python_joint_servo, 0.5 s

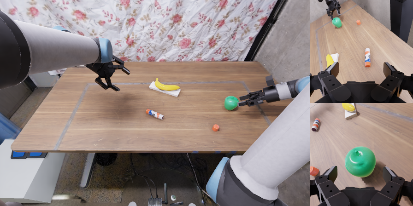R joints -228 -64 109 -105 -47 -105, 531 -389 70, 26 72 -64, 76 -56 -33, 85. L joints -180 -75 103 -106 -139 131, 523 198 217, -13 -76 -64, -84 43 -33, 85. Camera 15 62 627, 68 0 -74, -1 -100 0
right.servo_j([-3.979, -1.125, 1.908, -1.839, -0.828, -1.829])
right.gripper.move(0.085)
left.servo_j([-3.141, -1.303, 1.795, -1.854, -2.428, 2.281])
left.gripper.move(0.085)

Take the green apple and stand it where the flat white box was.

right.servo_j([-4.055, -1.222, 1.783, -1.562, -0.867, -1.915])
